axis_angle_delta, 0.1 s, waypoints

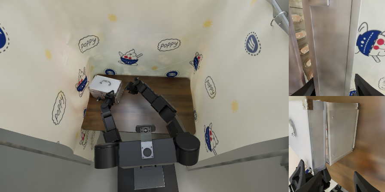R 561 122 173, 17 70 -70, -23 -66 -71, 44. L 552 246 154, 92 -32 -23, 22 -6 97, 51. Camera -112 20 1296, 48 -3 -88, -7 -100 0

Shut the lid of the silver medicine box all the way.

right position: 0.0 0.0 0.0; rotation: -0.32 -0.51 -0.80 0.7; gripper: 4.5
left position: -0.2 0.2 -0.1; rotation: 0.98 0.02 -0.20 0.5; gripper: 5.1
